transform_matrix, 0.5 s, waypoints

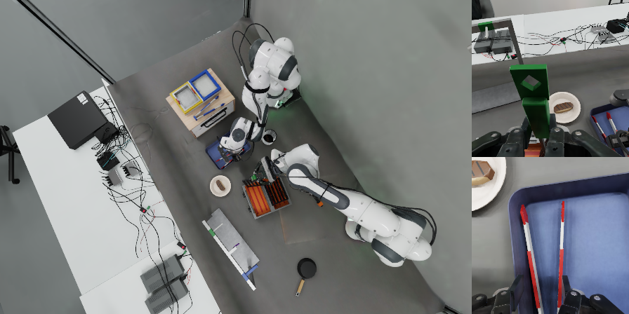R 458 -290 58, 16 4 -99, 3 -100 -4, 46. L 437 -83 319, 77 -9 -63, -13 -99 -3, 20. Camera 563 -58 1479, -8 -15 -99, -86 50 0
right matrix: 0.986 0.026 0.163 0.458 0.020 -0.999 0.039 -0.290 0.164 -0.035 -0.986 0.058; gripper: 0.046
left matrix: 0.624 -0.134 0.770 0.437 -0.105 -0.991 -0.087 -0.083 0.774 -0.027 -0.632 0.319; gripper: 0.020

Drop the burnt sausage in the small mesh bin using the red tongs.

right matrix: 0.985 0.053 0.165 0.461 0.048 -0.998 0.031 -0.293 0.167 -0.023 -0.986 0.042
left matrix: 0.624 -0.132 0.770 0.437 -0.103 -0.991 -0.087 -0.083 0.774 -0.025 -0.632 0.319; gripper: 0.000
